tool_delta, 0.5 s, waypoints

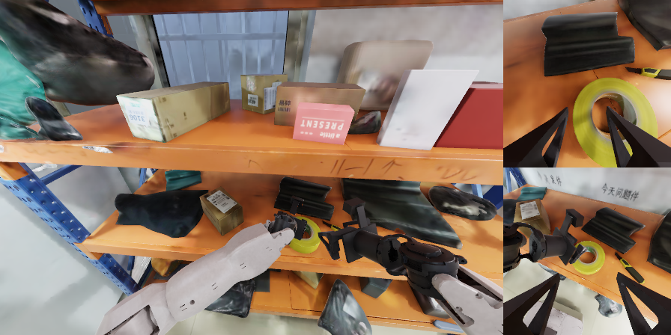R 241 413 286, -26 59 76, 94 0 33, 89. L 164 543 413, 37 69 63, 87 -1 -50, 60. Base. Camera 608, 0 55 83, 100 0 0

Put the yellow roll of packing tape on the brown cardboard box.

R500500500500500500500 L490496520500500501458 B500500500
